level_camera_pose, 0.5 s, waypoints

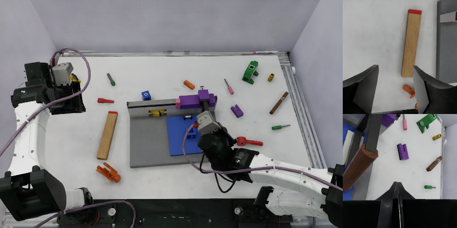R 182 804 422, 8 36 93, 76 -63 17, 0. L -334 741 473, 11 81 57, 99 -13 0, 52. Camera 954, 0 86 52, 100 0 0
R546701355508536593576437517000 L416685368511581557599487500052

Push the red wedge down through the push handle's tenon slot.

R577693364498576565592476530000 L416688388514593535578468554052
